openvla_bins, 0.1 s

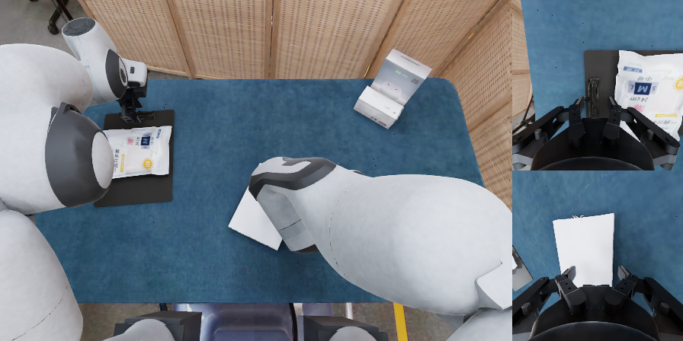R 79 106 807, -29 22 93, 85 51 14, 85. L -376 -185 934, 0 37 93, 7 93 -37, 50. Camera 837, 0 -38 -93

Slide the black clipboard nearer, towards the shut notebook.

127 128 131 129 126 127 254 127 128 131 128 128 128 150
